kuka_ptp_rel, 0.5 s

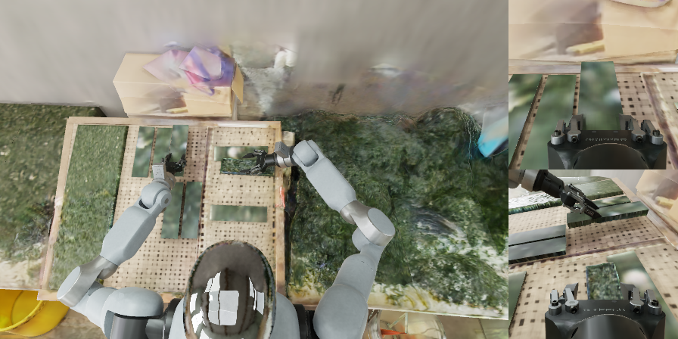R joints 1 62 -40 63 34 -11 -53, 645 29 210, 19 81 -55, 98 -11 18, 63. L joints 48 -42 -5 -98 -63 27 -28, 690 308 199, 92 -2 -38, -1 -100 2, 53. Camera -104 -26 1269, 57 0 -82, 4 -100 2

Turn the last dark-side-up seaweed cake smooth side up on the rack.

R: PTP_REL {A1 2.60, A2 1.51, A3 -3.61, A4 -1.78, A5 -5.65, A6 3.61, A7 -0.24}
R: GRIP(62.9)
L: PTP_REL {A1 -1.43, A2 1.88, A3 2.99, A4 0.12, A5 -2.33, A6 -1.82, A7 -0.79}
L: GRIP(36.5)
